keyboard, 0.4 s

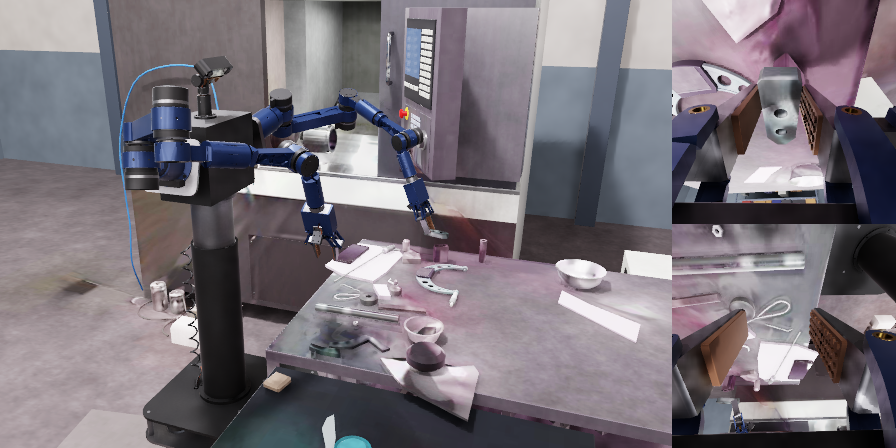R -26 665 1568, 14 91 39, -94 0 34, 47. L 337 745 1996, 35 91 -23, 55 0 83, 30. Camera 866, 0 34 94, 100 0 0

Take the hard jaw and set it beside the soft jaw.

L> d28 f47 w51 q7 x30
